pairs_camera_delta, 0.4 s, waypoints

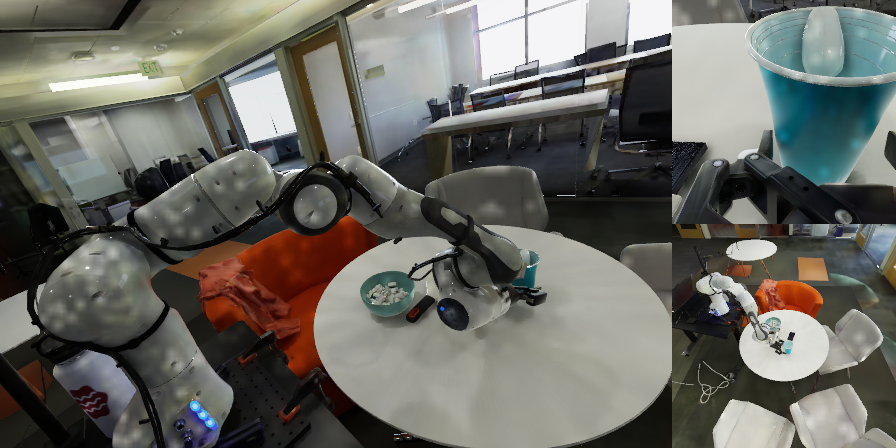R 509 166 842, 78 -7 62, 62 15 -77, 85. Camera 625, -26 -89 -37

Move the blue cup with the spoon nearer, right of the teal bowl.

position x=+4 y=-7 z=+14 rotation rx=-1.4 ry=-1.3 rz=-0.4 grip=-7
